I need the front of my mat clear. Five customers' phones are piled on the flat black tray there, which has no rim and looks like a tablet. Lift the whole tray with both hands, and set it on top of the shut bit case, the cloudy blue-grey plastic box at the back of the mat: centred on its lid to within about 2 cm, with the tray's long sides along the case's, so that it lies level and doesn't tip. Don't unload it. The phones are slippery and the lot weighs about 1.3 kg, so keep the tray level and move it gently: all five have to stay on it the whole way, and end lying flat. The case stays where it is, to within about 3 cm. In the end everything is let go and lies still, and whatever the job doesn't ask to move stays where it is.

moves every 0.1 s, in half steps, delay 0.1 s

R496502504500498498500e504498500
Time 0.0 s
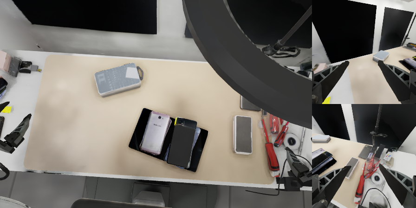C573 R597667274478559578596500527082e551646175 L400666300546528584588499453083e427648190

R483506517498490496500e516496499
R461514535495478492500e536492499
R442524545493466489500e550486500
R422536547491458487500e560480501
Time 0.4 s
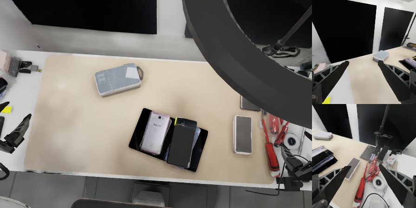C573 R594668277475561575594498533082e554646175 L400666300546528584588499453083e427648190

R405548542489454485500e568474502
R390560527487450485500e573470504
R380568508485446485500e573466508
R378574486485444487500e573462512
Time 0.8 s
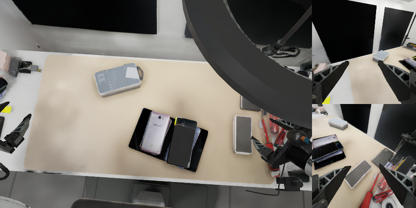C573 R576677286460569560579492561082e568641176 L400666300546528584588499453083e427648190

R384576464485446489500e567460514
R397574445483452491500e561460515
R412568435483458493500e554462516
R430556434486464495500e543468514
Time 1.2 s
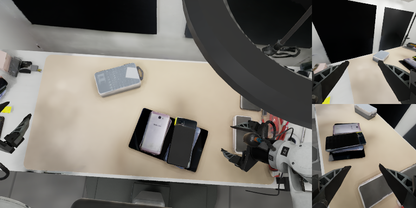C573 R552693279448579533547494588082e583632179 L400666300546528584588499453083e427648190

R449542442488474497500e531476511
R471526462492484499500e519486506
R487510483498494500500e506494503
R498504496
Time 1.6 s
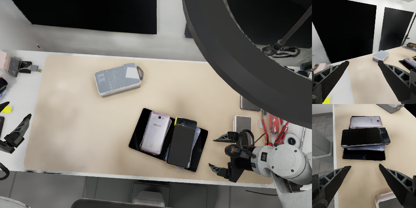C573 R543700270445582519533500595082e589628181 L400666300546528584588499453083e427648190

hold
hold
hold
L506500505e498500502
L522502518500508500500e493502509
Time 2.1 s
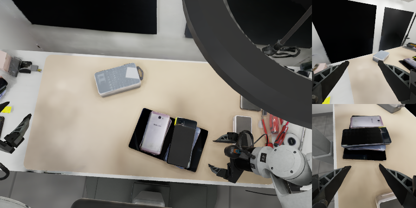C573 R543701270445582519532500595082e589628181 L400666300546528585588499453083e427648191

L547506532498516500500e481506518
L570508548496522500500e474508526
L595508558496528502500e467508533
L614508561496534504500e459508542
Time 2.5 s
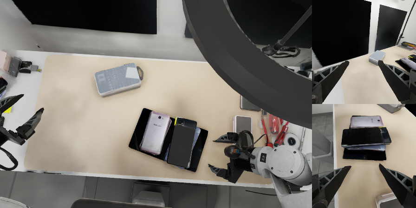C573 R543701270445582519532500595082e589628181 L410668307555530578582498443083e424649194

L629510555495540506500e456506548
L638514544493542511500e452504552
L643520532491544517500e450500554
L642528514492544519500e449496557
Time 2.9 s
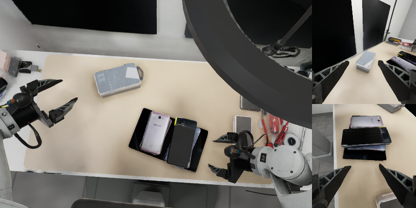C573 R543701270445582519532500595082e589628181 L437671316572537559564498423083e415650203

L634534497492544523500e449492557
L623544478492544525500e451488556
L605548465492542527500e453484556
L584556455493538531500e456482552
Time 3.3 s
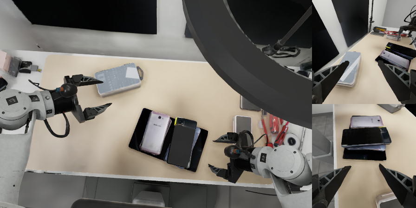C573 R543701270445582519532500595082e589628181 L463680314579553532538500407083e405648214

L566558448495536531500e458478548
L547558444494532529500e462478543
L527556445494528527500e467478537
L514550451496524524500e473478532
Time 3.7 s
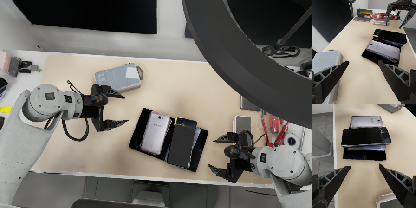C573 R543701270445582519532500595082e589628181 L475692303571569511515501401083e398644223

L505542459498518520500e476480526
L499530470497512516500e483484517
L496518482499508510500e491492511
L499506494e496496504
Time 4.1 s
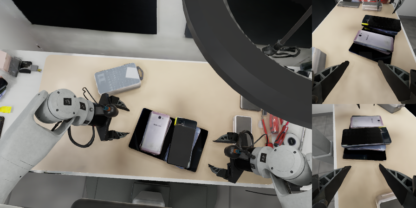C573 R543701270445582519532500595082e589628181 L476700296562578502504500400083e394641227

hold
hold
hold
hold
R498502500500504500460 L502502500500504502500
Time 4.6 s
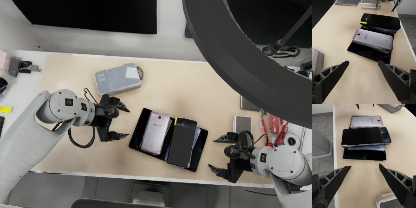C573 R543701270445582519532500595082e588628180 L476701295562579501503500400083e393640228

R496502502500510500460 L504504498500510504500
R494502503500514500460 L504504500500512504500
R494504503500514502460 L504504502502510504500
R494506501502514502469 L504504500502512504500
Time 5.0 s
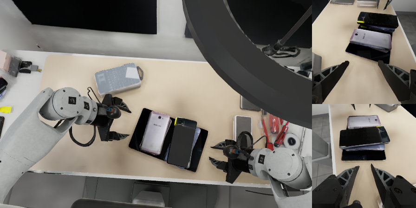C573 R542701270447582522538500593037e587628179 L477701295560580498497500400083e394641230

R496506502502518502486 L504506498500514504500
R496504500500518502500 L504506500500514504500
R496504500500516500500 L504504502500512504500
R496504502502516500500 L504504502500512504500
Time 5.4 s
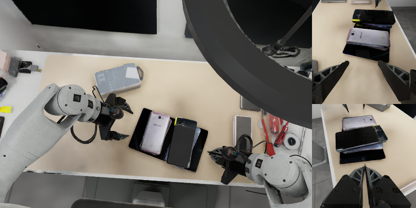C573 R541703270449581529549500587003e582629174 L478702294557582493487500401083e394641235

R496504502502516502500 L506504501500512504500
R498506500500516502500 L506506499500514504500e499492530
R498506500500516502500 L508506499502514504500e497490532
R498506500500514500500 L500506502503510506500
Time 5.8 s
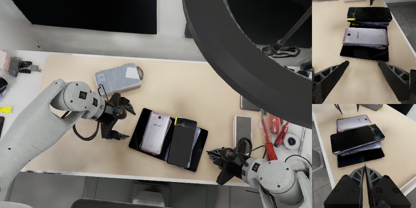C573 R541704271451580536559500581003e577630171 L479704293554584488477500403083e395640240

R498506500500512500500 L500506502500510504500
R496506500500512502500 L502506502500510502500
R496508500500512502500 L504506502500508502500
R498508500500508500500 L504506500e496490518
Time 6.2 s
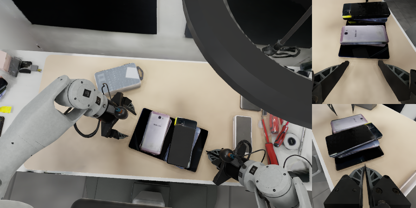C573 R540705271454579540566500575003e573630168 L478705294550585485470500405083e395639244

R498506498 L504506500500504502500e494488519
R500506500500504500500 L498508502
R500508500 L500508502500502502500
R500510498 L500508500
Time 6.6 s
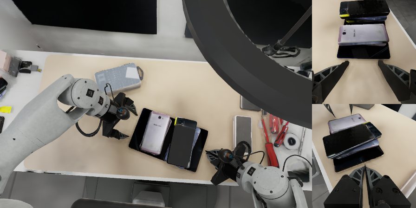C573 R540706271455579542568500573003e571631167 L479706294549586484468500405083e395638246

R500508498 L502504500
R500506500 L502504500e495492508
R500506502 L504506500e495490508
R502506502 L498506500
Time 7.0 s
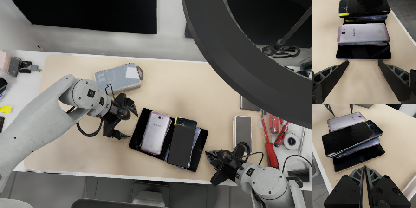C573 R540707271455579542568500573003e571631167 L479707293549586483467500406083e395638247

R502506502 L498506500
R502508500 L498506500
R500500500 L500500500
R500500500500500500500
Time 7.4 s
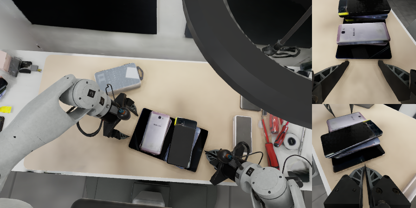C573 R540707271455579542568500573003e571631167 L480708294549586483467500406083e395637248

hold
hold
hold
hold
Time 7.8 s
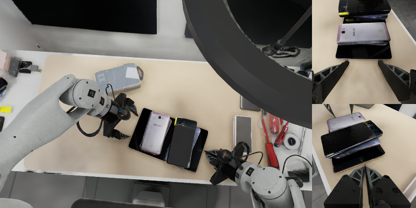C573 R540707271455579542568500573003e571632167 L479708294549586483467500406083e395637248

R498502500500502500500 L504500498
R494504501500504500500 L508500495
R490502501 L511500493500502498500
R486500499 L515498491
R486496499498500502500 L515496489498502496500
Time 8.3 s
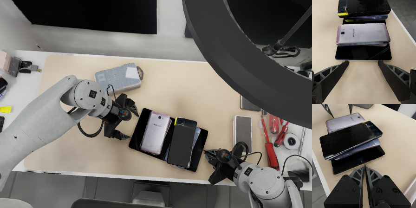C573 R539707272456578543569499572003e570632167 L480708293548586483467500406083e395637248

R486494501500498504500 L515494491
R488494503 L513496491
R484492503 L515494489498502496500e499494508
R482490506502498504500 L517492489497502494500e497494508
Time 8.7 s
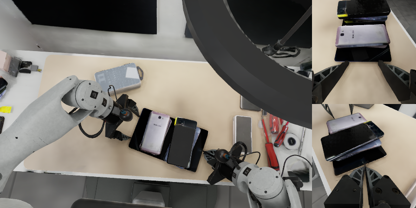C573 R538707272455579543569500572003e570632167 L481708292548586483467500406083e395638248

R478490506503498506500 L519490486497502494500
R476488506503498506500 L521490486497504494500
R472484506503496508500 L527486484497504492500
R468480507505496508500 L531482481495504490500
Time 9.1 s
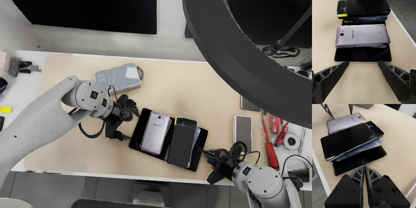C573 R538707272456579543570500572002e570632167 L481708292548586483467500406083e394637249

R466476507505496508500 L531480481495504490500
R466474507505496510500 L532476479495504490500
R466472507505496510500 L532474479497504490500
R466468507505496508505 L533472481497506490500
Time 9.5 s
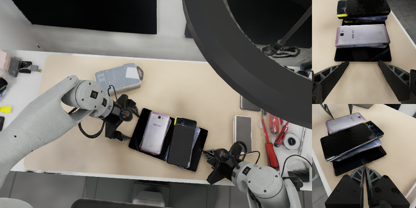C573 R538707272456579543570500572002e570632167 L481707292548586483467499405083e394637249

R466470507505494510505 L533476481497506490500
R467474509505494510505 L533478481495504490500
R467476509505494510505 L532480479495504490500
R466478507505496510505 L532480479497506490500
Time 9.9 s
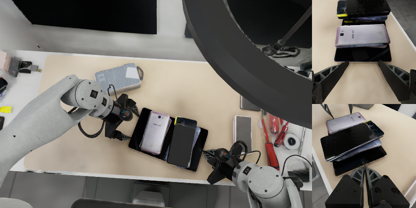C573 R538706272456579542570501572002e570632167 L481706292548586483467499405083e394636249

R466478507505496510505 L532482479497506490500
R466478507505496510505 L532482479497506490500
R466478507505496510505 L532482479497506490500
R466478507505496510505 L532482479497506490500
R466468507505496510505 L534472479497506490500
R464458507505496510505 L534462479497506488500
R461446509507494509505 L532450479495504488500
R459438510507492509505 L532444479495504488500
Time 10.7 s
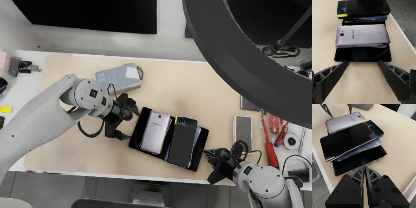C573 R538704272456579542570501571002e570632167 L481704292548586483467500405083e393636249

R455434512505490512505 L529440482497504488500
R451434516505488512505 L525438484497504490500
R448438525505486512505 L519442490497500490500e485478509
R444440531505486512505 L516446495497498488500e483476508
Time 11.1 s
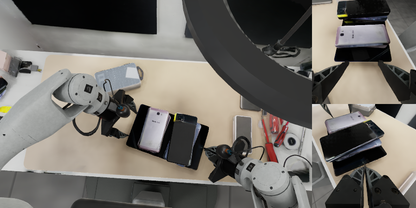C573 R537698273455579541569501573001e572631168 L480697293548586483469499405083e391633249

R440452529505484512505 L510462495497498490500
R440464527505484512505 L510472495497500490500
R442472525505484512505 L513476493497500490500
R444474523503486510506 L515478491495498488500
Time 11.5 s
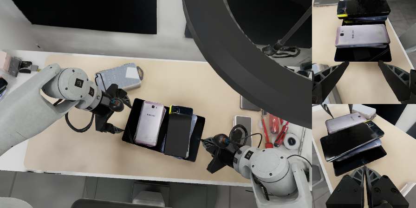C573 R534693280453579540565500576000e576635176 L476692297549586487474500403083e388629250

R446474521503486510506 L515480491495498488500
R444476521503484510506 L515480493495498488500
R447478513501486510506 L519480488497500488500
R447478513501486512506 L519480490497500488500e494492501
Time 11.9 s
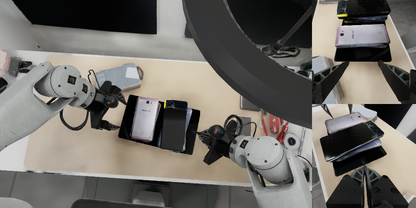C573 R531692286452579538561500579000e579639183 L472692299550586489479500402083e386627249

R447480515501484512506 L519480492497500488500e494492501
R445482517501484510506 L518480494497500490500
R445482517501484510506 L518480494497500488500
R445480515503484510506 L518480494497498488500
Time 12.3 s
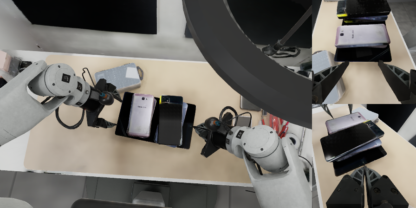C573 R528692290450579535557500582000e581641190 L468692302550586492483500401083e384625248

R445480515503484510506 L520480494497498488500
R447482511501486510506 L520482494497500488500
R447482511499486510506 L522482494497500488500
R445482513501484510506 L520482496497498488500
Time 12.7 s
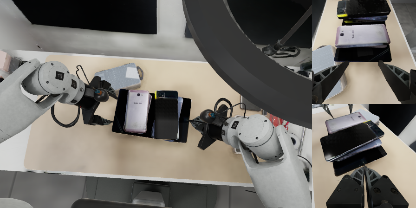C573 R525692295448579533554500584000e581644198 L465692304550586494488500401083e383624247

R443482515501484510506 L520480498497498488500
R443482513501484510506 L518480498497498488500
R443482513501484512506 L520480498499498488500
R443482511501484512506 L520482498499498488500
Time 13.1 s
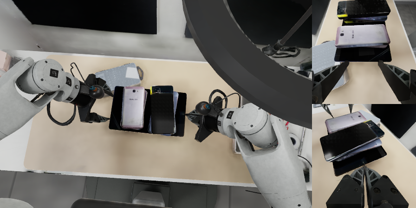C573 R522692300447579531550500587000e582645204 L462691306551586496492500400083e382623246

R443482509499486510506 L520482498499500488500
R443480509499484510506 L520480500499500488500
R443480511501484510506 L520480500499498488500
R443482511501484510506 L520480502499498488500
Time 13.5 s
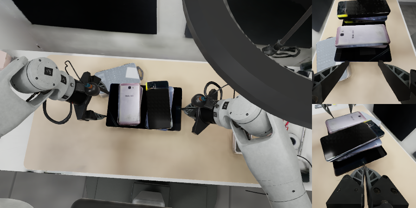C573 R519692306445579528546500589000e581647213 L459691309551586498497500400083e381621245

R441482509501484510506 L520482502499498488500
R443482509501484510506 L520480502499498488500
R441482509499484510506 L520480502499498488500
R441482509499484510506 L520480504501498488500
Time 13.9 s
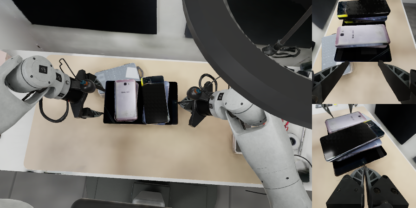C573 R516692310445579526542500591000e579647219 L456691311551586500501500400083e381621245

R448482500501486510506 L526480500501500488500
R448482498499486510506 L526480500499500488500
R444482503499486510506 L524480502499500488500
R440480507501484510506 L521480506501498490500
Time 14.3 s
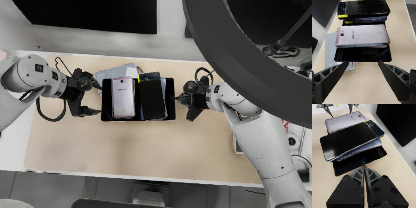C573 R514692314444579523539500592000e578648224 L454691313551586502504500400083e380620244

R440480507501484510506 L521480506501498490500
R440482507499484510506 L521480506501498488500
R438482507499484510506 L521480506501498488500
R440482507499482510506 L521480506501498488500
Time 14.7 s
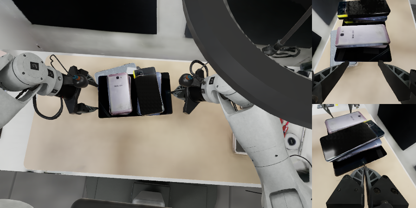C573 R510692320443579521534500594000e576647232 L450691316551586505509500400083e380619244

R446480499499484510506e497492530 L526480504501500488500
R446480499499486510506e497490530 L526480504501500488500
R444482501499486510506 L525478506501498488500
R440482505499484510506 L523478508501498488500
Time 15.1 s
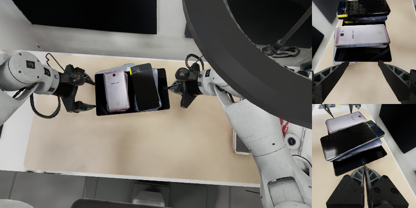C573 R508692323442579519531500595000e575646237 L448691317551586506512500401083e380619244

R438480505499484510506 L521478510501498490500
R438480505499484510506 L521480510501498490500
R438478507501484510506 L521478510501498488500
R438478507501484510506e485488539 L523476512503496488500
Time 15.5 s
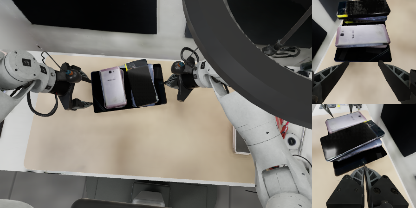C573 R505692329441579516526500596000e572645244 L445691320550586509517500401083e379619243

R444480499499486510506e491488531 L527476508503498488500
R444482497499486510506 L527478508501500488500
R442482501499484510506 L525480510501500488500
R438478505499484510506 L523480514503498490500
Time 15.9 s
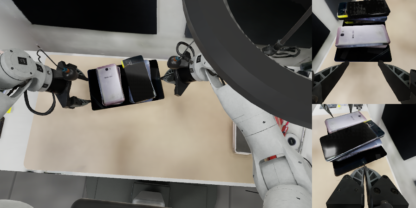C573 R502692333440579514523500597000e571642250 L442691321550586510521500402083e379618243

R440478507499486508506 L525478514503498488500
R440480505499484508506 L525478514503498488500
R440482503499484510506 L525480512503498488500
R444480501499486510506 L527478512503498488500
